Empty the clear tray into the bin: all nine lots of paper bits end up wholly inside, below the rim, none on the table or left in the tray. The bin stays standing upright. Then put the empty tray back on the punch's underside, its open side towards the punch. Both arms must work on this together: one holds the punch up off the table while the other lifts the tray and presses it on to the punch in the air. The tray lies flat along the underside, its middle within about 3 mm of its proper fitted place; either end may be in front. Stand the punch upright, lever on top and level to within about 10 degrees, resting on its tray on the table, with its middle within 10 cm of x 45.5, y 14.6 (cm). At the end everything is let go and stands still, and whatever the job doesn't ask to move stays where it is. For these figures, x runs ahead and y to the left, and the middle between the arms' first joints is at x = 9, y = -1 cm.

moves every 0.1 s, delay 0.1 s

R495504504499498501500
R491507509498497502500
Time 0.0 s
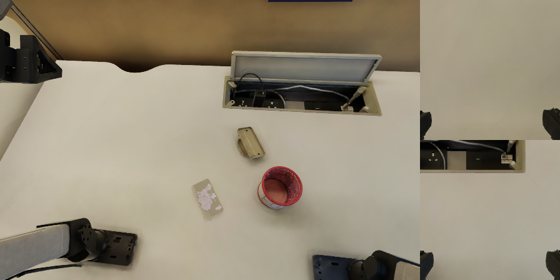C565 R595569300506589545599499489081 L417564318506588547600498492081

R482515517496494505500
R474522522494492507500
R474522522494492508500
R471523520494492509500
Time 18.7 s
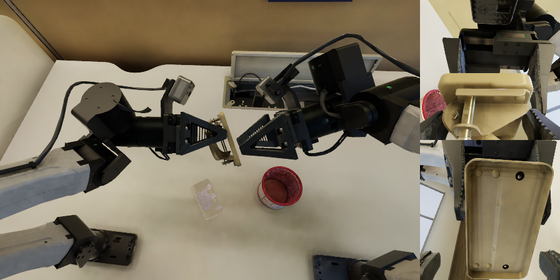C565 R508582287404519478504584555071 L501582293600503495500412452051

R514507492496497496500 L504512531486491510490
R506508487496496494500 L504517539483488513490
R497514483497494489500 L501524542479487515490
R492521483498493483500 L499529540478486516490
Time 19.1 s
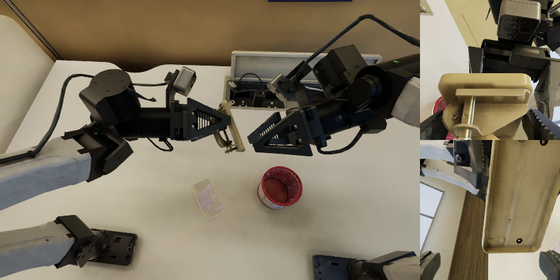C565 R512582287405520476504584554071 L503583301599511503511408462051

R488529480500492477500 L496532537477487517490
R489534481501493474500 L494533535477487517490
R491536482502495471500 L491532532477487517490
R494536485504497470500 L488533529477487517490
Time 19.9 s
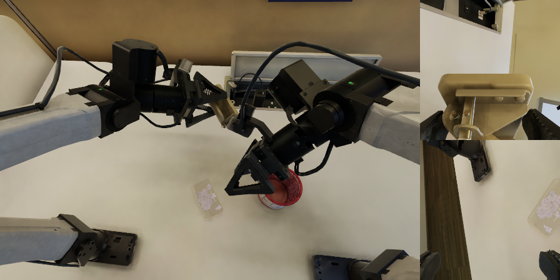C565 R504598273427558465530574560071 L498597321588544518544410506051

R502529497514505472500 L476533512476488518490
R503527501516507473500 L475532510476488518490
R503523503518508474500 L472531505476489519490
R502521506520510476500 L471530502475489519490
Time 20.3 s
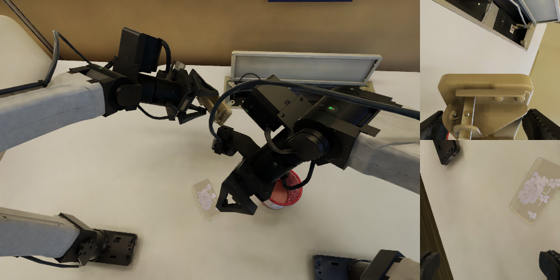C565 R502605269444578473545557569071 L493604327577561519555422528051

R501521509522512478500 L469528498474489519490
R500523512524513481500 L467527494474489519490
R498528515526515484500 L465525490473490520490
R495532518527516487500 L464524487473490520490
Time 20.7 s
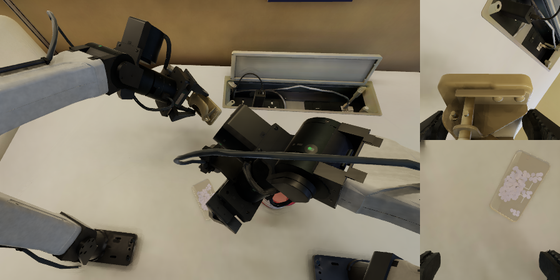C565 R500612266459591491557534575071 L485610330564576514563438548051

R493532519529517491500 L463521483472490520490
R489530521530517495500 L461519478472490520490
R489527520531518499500 L459516474471491521490
R488523520531518502500 L459513472470491521490
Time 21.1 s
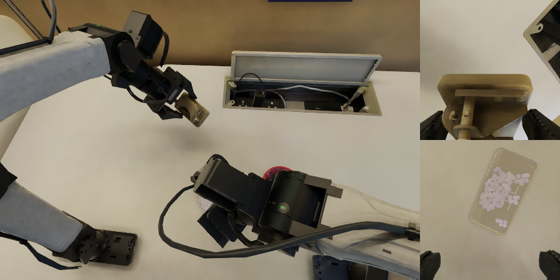C565 R498623265467593514566512574071 L476613330549587505566460563051

R489518518530519505500 L460510470471492520490
R490513517530519507500 L461508468471492519490
R493505518524516507500 L470507469476495514490
R495501515523516509505 L476505471479496512490
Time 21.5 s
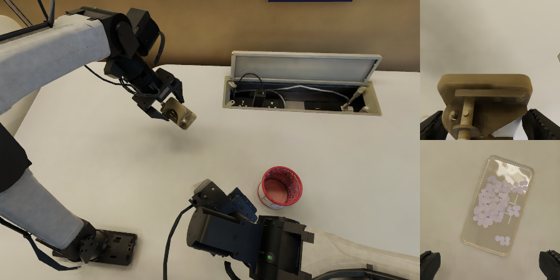C565 R495631264467586538573497569071 L467614328535593493565481574051

R497499512524517511505 L480504472481497510490
R501499507525517513500 L484503476483497508490
R503498505523516513500 L487503479486498506490
R503493510520515513500 L490503481487498505490
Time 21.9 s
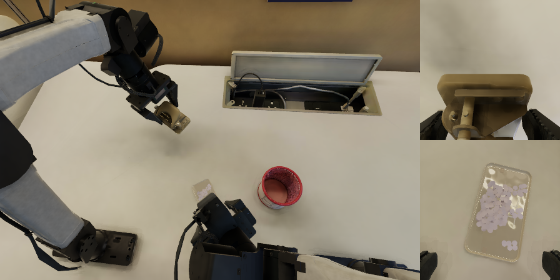C565 R494634262464575555579493561076 L464614326529595487564491576051

R502489511518514513500 L491503481488498504490
R503489509517513513500 L492503482488498503490
R506491507517512511500 L492503482488498503490
R506493508514511508500 L493503484489499503490
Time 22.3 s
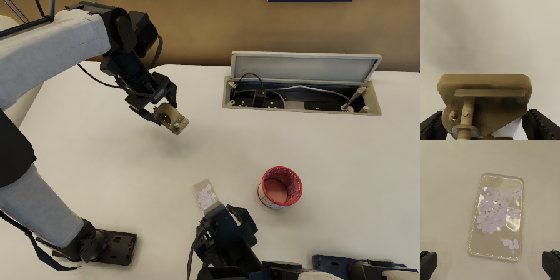C565 R494633261460564566584496554076 L463614325528595485564494577051

R506492509512510507500 L495501486491499502490
R506491509511510507500 L497499488494500501490
R507493508510508505500 L498498491496500501490
R506495508509507502500 L499498495
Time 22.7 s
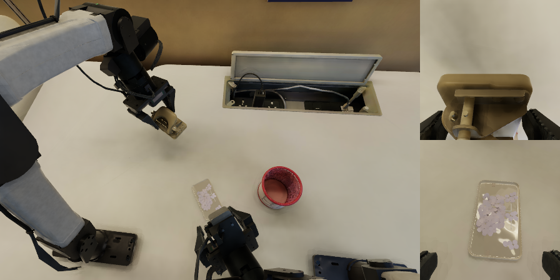C565 R495632261458556571586500550076 L462615322526594478563501577051

R506496509508507501500 L500498497
R506497508507506500500
R506497508507505499500
R506497508507505499500
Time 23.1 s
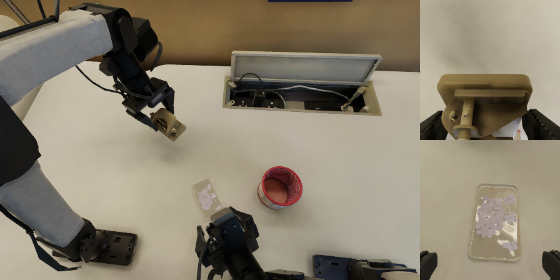C565 R495631261459554573587501549076 L461615321525594476563502577051

R505498507506505499500
R504498505505504499500
R502497503503502500500
R501497502
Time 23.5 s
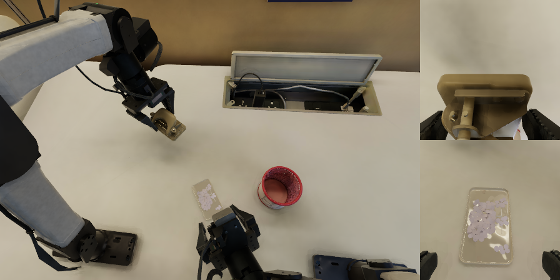C565 R496631263462551577589498546076 L461615321525594476563502577051

R500498501
hold
hold
hold
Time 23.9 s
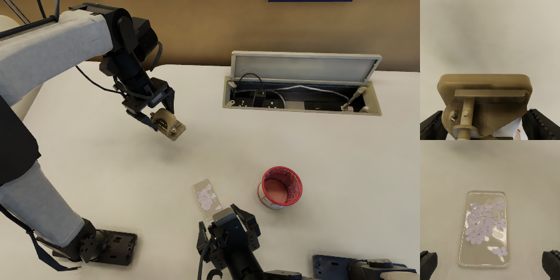C565 R496631263462550578589497545076 L461615321525594476563502577051

R498502503
R495504506
R491510512499500499500
R488515517
R487514514
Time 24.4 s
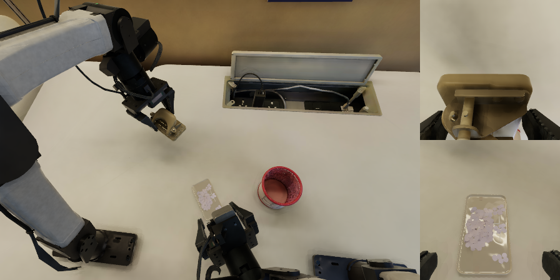C565 R496632266463549579590497543076 L461615321525594476563502577051

R483510510498498501496
R482507507498497503500
R483508507498497502500
R486508506498497501500
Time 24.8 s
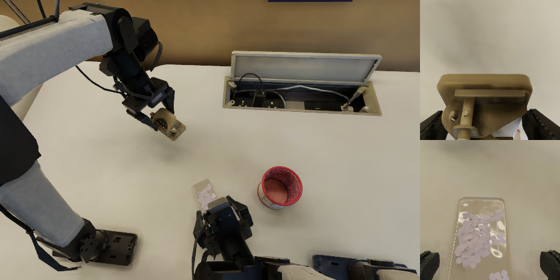C565 R494636270465550580591496542073 L461615321525594477563502577051

R486507504498497501500
R487507504498497501500
R488509504498498501500
R490508503498498501500
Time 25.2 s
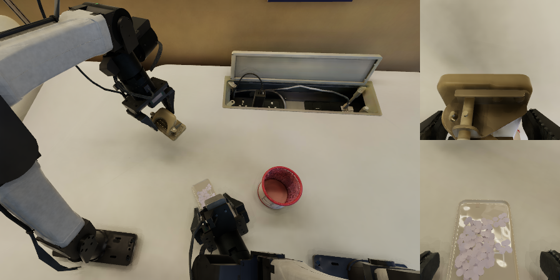C565 R492638272465549580591496542073 L461615321525594477563502577051

R491507502497497501500
R491506501497497501500
R492505501498497501500
R493506499498497500500
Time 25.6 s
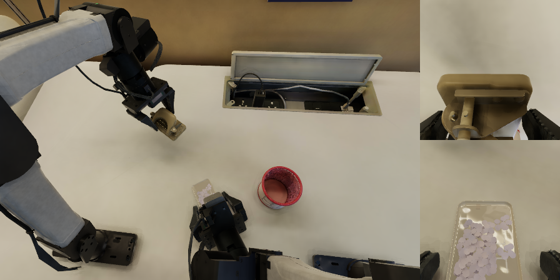C565 R491639273465549580591497542072 L461615321525594477563502577051

R493504499498498500500
R494504499498498500500
R494504499498498500500
R495504499498498500500
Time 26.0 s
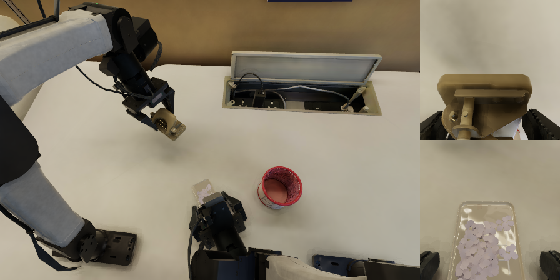C565 R491639273464549580591497542072 L461615321525594477563502577051

R495503499498498500500
R496502499
R498502500
hold
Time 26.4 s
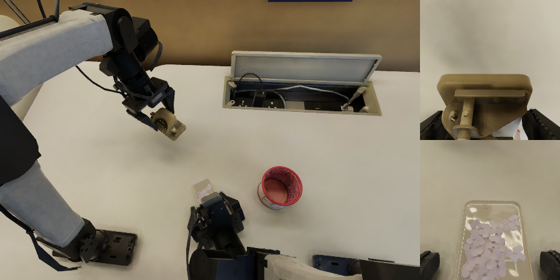C565 R490640273463550578590498544072 L461615321525594477563502577051

hold
R501502500
R501502499
R502502499
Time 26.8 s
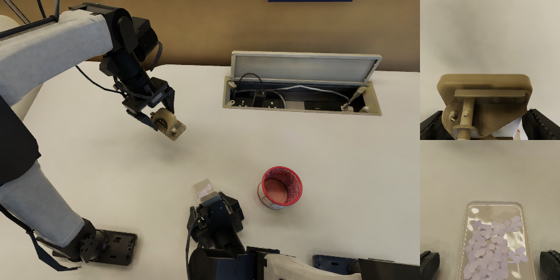C565 R489640273463550578590498544072 L461615321525594477563502577051

R502501500
R502501499
R502501500
R502501500
R502501500
R502501500
R502501499
R502501500
R502501500
R502501500
R502501500
R502502500500500499460
R502502500500500499460
R502500500500500499460
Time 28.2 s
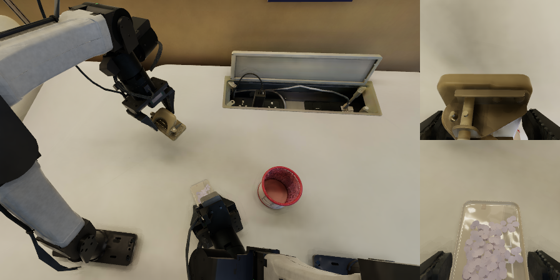C565 R489640273462550578590498544054 L461615321525594477563502577051

R502497500500500499460
R502490499500500500460
R503483499
R503470499
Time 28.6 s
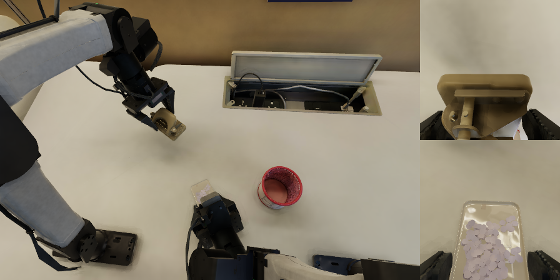C565 R490639273463551578590497544054 L461615321525594477563502577051

R501458500
R501445500501502504490
R501438501501502505490
R503435500501503504490
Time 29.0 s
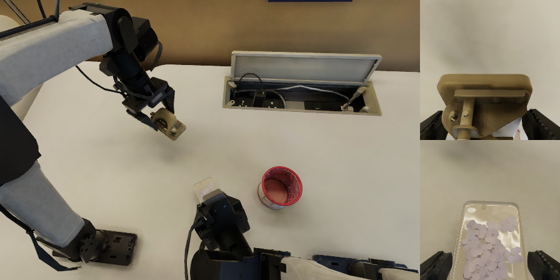C565 R492630272464552577589495545054 L461615321525594477563502577051

R507434500501503504490
R516441499501505503490
R524447498502506502490
R534458497502508502490
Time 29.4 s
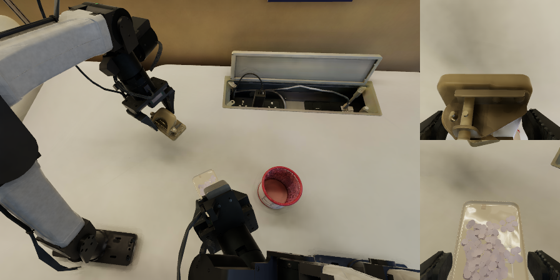C565 R495612272464552578590496544054 L461615321525594477563502577051

R539465495502509503490
R531473496503509504490
R533480496503509504490
R537486494503510504490
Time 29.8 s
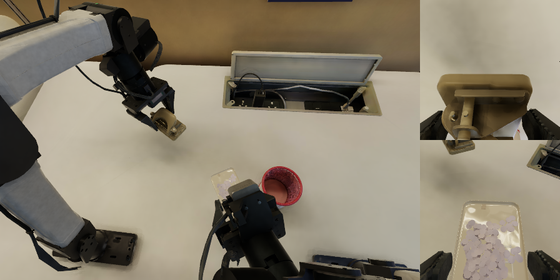C565 R505605270469553579592495539054 L461615321525594477563502577051

R537487494503510505490
R541490493504511506490
R543493493504512505490
R538495494504511505490
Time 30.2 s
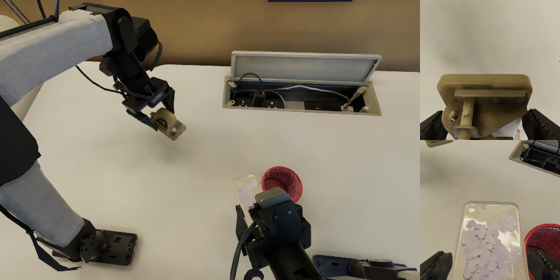C565 R516604266474554580594494534054 L461615321525594477563502577051

R537498494504511505490
R534501495505510506490
R532502494505509506490
R524497499505508506490
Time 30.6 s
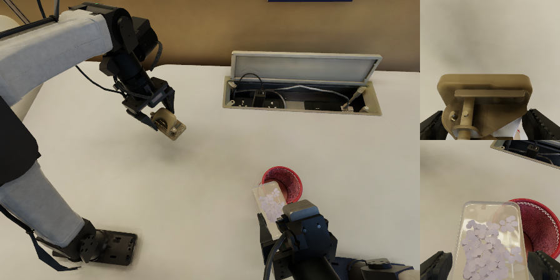C565 R527607262480554581596494528054 L461615321525594477563502577051

R518496500505508507490
R514496501505507507490
R513498500505505506490
R511498500505504505490
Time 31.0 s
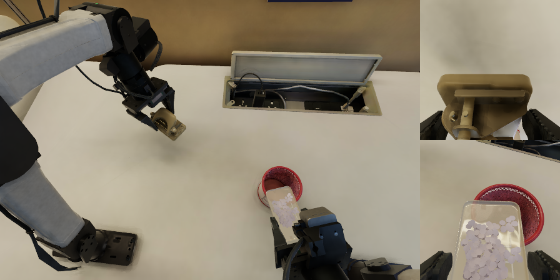C565 R533610261484554582597495523054 L461615321525594477563502577051

R509497501505503505490
R506495502506503505490
R505496502505503505490
R505496501505502504490
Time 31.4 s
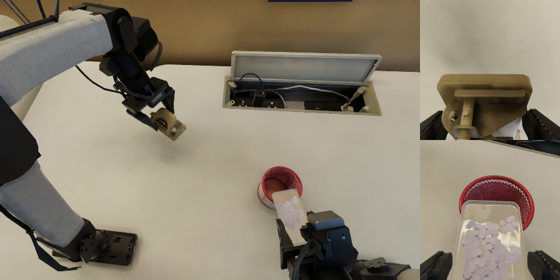C565 R536611260486554583598496520054 L461615321525594477563502577051

R505497501505502504490
R504495501505501504490
R502494502505501503490
R501492503505500503490
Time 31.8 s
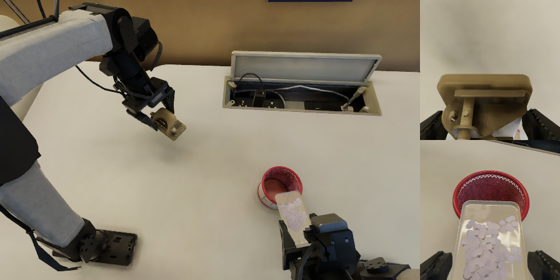C565 R537613259487554583598496518054 L461615321525594477563502577051

R500492503505500503490
R499492503505500503490
R499492503505499503490
R499493503504499502490
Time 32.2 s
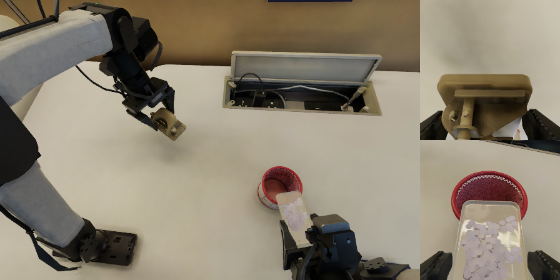C565 R537612259487553584598497517054 L461615321525594477563502577051

R499494502503499502490
R499496501
R500498501
hold
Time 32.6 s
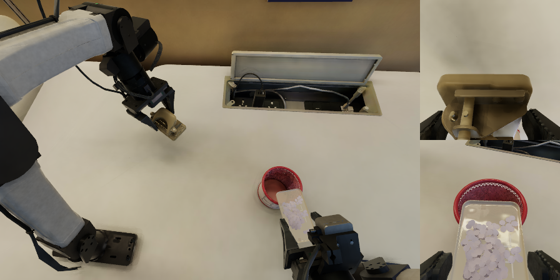C565 R537611260485550586598498518054 L461615321525594477563502577051

hold
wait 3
R499501500498502499490
R497501500496503499490
R495501500491506499490
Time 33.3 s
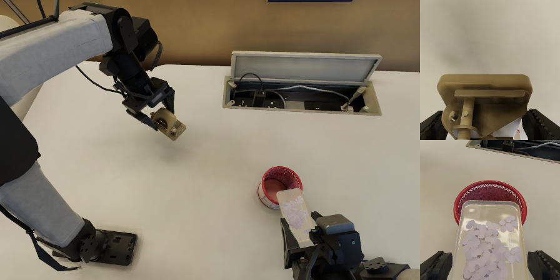C565 R537611260485549586598498518054 L461615321525594477563502577051

R491501499486508499490
R488501498481510500490
R487503497479511500490
R487503498478511500490
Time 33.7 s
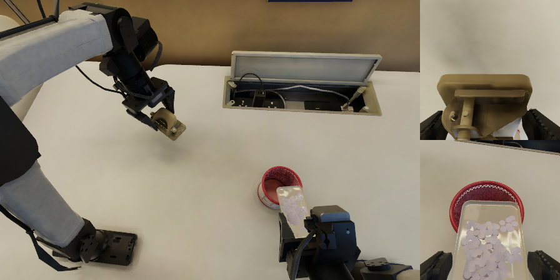C565 R536609262495557582600499508054 L461615321525594477563502577051

R486504498477512500490
R487503499477512501490
R487503499477511502490
R489502499477511503490
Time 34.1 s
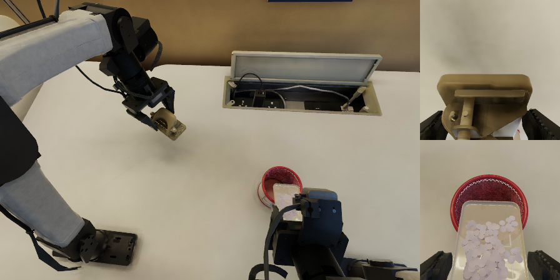C565 R533609264506571570600500492054 L461615321525594477563502577051

R490502499477511503490
R491501499477511504490
R491501499478511505490
R492501499478512506490
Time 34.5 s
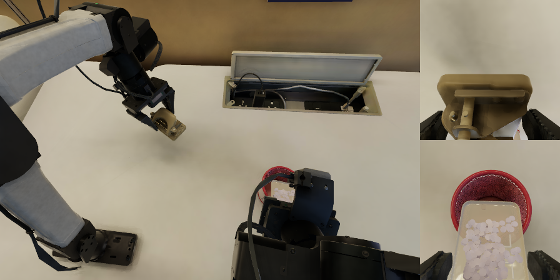C565 R532608267513584553597501475054 L461615321525594477563502577051

R491501500478512507490
R491502500478512508490
R491503499478511509490
R491503498478511510490
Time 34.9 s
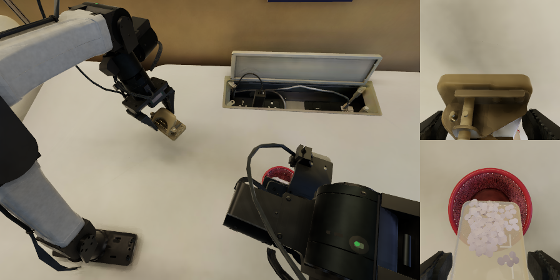C565 R531608270515591538592501462054 L461615321525594477563502577051

R490503499478511511490
R490502499479511513490
R489502499479511514490
R489502499480511515490
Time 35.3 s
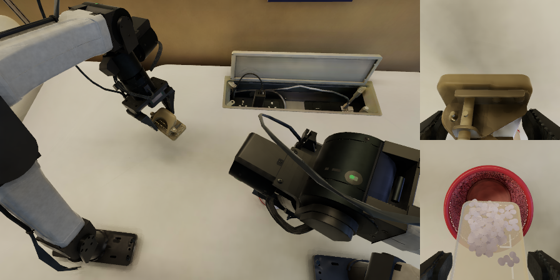C565 R532609272512597520585500448054 L461615321525594477563502577051

R487501499481511516490
R487501500482511517490
R487500500482512518490
R487499501483512519490
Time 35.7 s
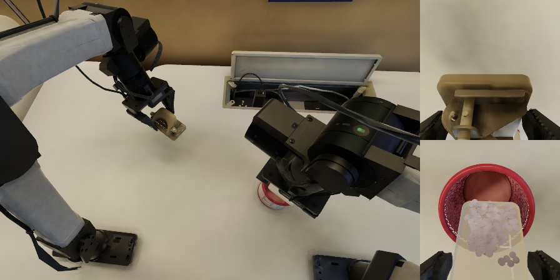C565 R533610274503600503577500436054 L461615321525594477563502577051

R486498502484512520490
R486498502485512521490
R486497503486512522490
R486498504487512523490
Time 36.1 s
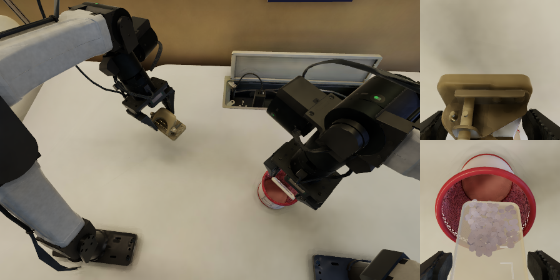C565 R533610275489599491565500424054 L461615321525594477563502577051

R487499503488511523490
R488499503488511523490
R489498504490511524490
R489497505491512524490
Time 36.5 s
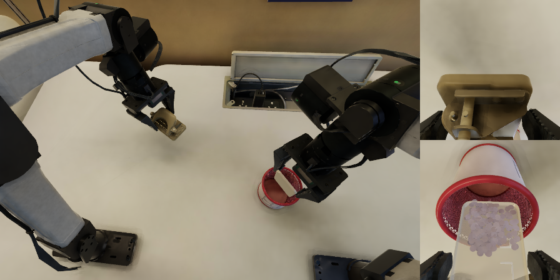C565 R535611277472595483553500415054 L461615321525594477563502577051

R490496505492512525490
R490494505494512525490
R490492506496512526490
R490491505498512526490
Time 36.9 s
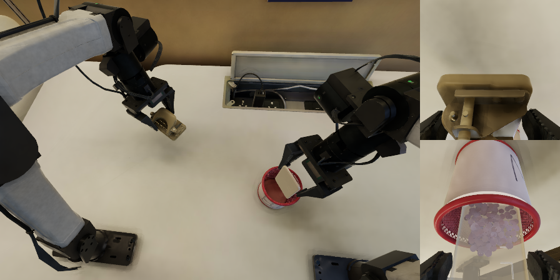C565 R537613278456587480539498408054 L461615321525594477563502577051

R491489506499513527490
R491489506500513527490
R492488507501513527490
R492488507502513527490
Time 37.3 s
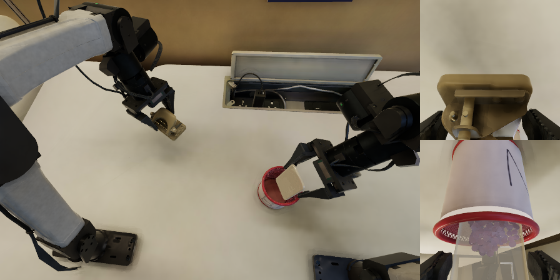C565 R538614278439578484524499403054 L461615321525594477563502577051

R494488507503513527490
R494489506504511524490
R494489506504509521490
R493489505504507518490
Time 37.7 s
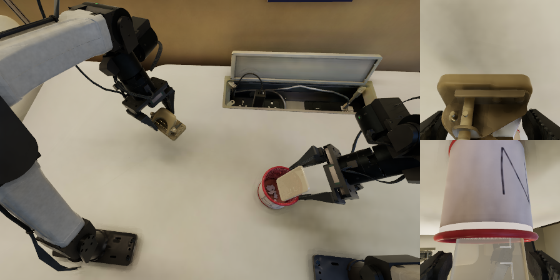C565 R540615277426567493509499400054 L461615321525594477563502577051

R493488506504505516490
R494489505504505514490
R495489505504505513490
R495489504504504512490
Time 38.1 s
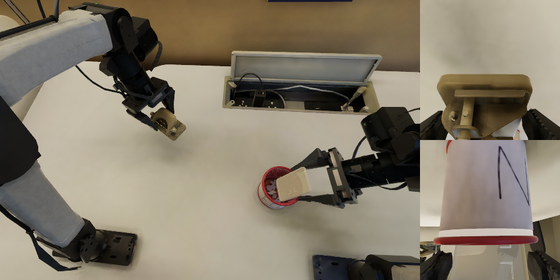C565 R541616277421562497503499400054 L461615321525594477563502577051

R494488505504502511490
R493487506504501510490
R493488506504501509490
R493488506504501509490
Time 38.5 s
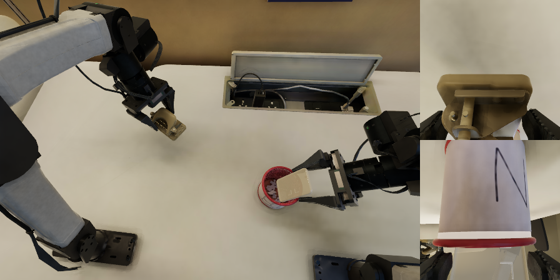C565 R541616276420560498501499400054 L461615321525594477563502577051

R493488506504501509490
R494489505504501508490
R495491504503500506490
R496494502502500504490
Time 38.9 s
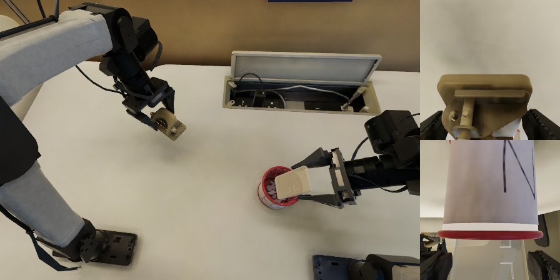C565 R540614278417556500501501400054 L461615321525594477563502577051

R498496501
R499498500
hold
hold
